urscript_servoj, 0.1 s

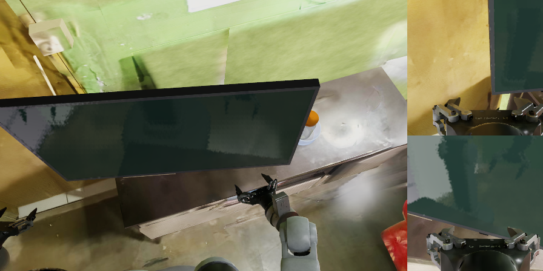R joints -120 66 77 124 31 -31 -33, 310 -438 231, 81 12 -58, 13 -99 -3, 102. L joints 116 -42 -60 -127 -51 33 4, 416 326 242, 77 -24 -59, -29 -96 1, 102. Camera 4 -190 1286, 43 -12 -89, -27 -96 0
servoj([-2.0959, 1.1519, 1.3375, 2.1642, 0.5337, -0.5350, -0.5819]) # right
rq_move(0) # right
servoj([2.0303, -0.7265, -1.0401, -2.2187, -0.8962, 0.5833, 0.0692]) # left
rq_move(0) # left

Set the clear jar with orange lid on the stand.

servoj([-2.1056, 1.1108, 1.3574, 2.1067, 0.5677, -0.5159, -0.5649]) # right
